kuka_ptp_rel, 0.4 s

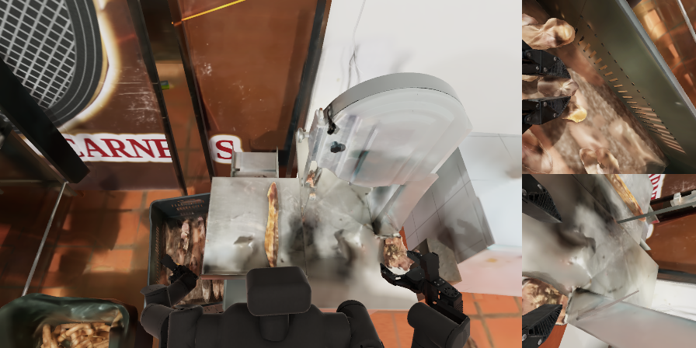R joints 33 -24 -78 -153 -17 72 79, 270 -434 674, 74 31 -60, 40 -92 2, 108. L joints 156 143 106 -51 120 -18 39, 348 473 114, 24 46 -86, 84 -54 -5, 28. Camera -96 40 1735, 55 -1 -83, 1 -100 1

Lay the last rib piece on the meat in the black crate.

L: PTP_REL {A1 0.01, A2 0.03, A3 -0.02, A4 -0.04, A5 -0.19, A6 0.00, A7 -0.10}
L: GRIP(67.8)
